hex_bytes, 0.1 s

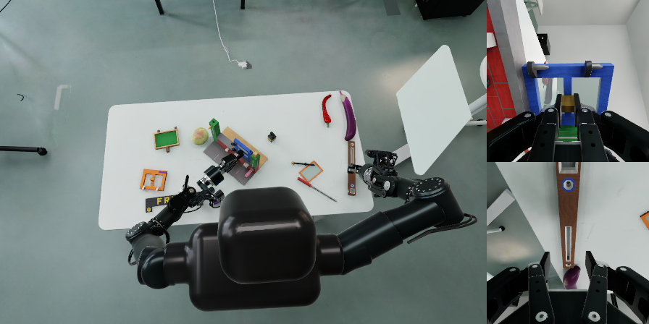R 473 1127 353, 6 87 49, -99 0 12, 50. L -21 1073 391, 74 1 67, 1 -100 0, 17. Camera 1214, -1 95 31, 100 1 0

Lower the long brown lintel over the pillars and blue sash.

81C80084C8008008006CD800800800800800800FFF
